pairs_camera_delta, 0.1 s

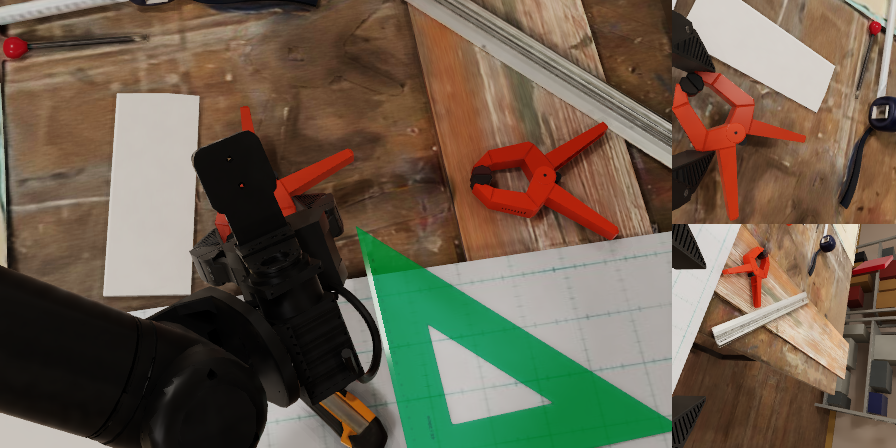R 460 12 657, -46 -47 76, 84 -50 20, 108. L -70 3 807, -22 -18 96, 91 -38 14, 74. Camera 814, 0 -34 -94

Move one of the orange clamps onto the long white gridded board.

L: position x=+4 y=-1 z=+0 rotation rx=+0.0 ry=+0.4 rz=+1.0 grip=-17
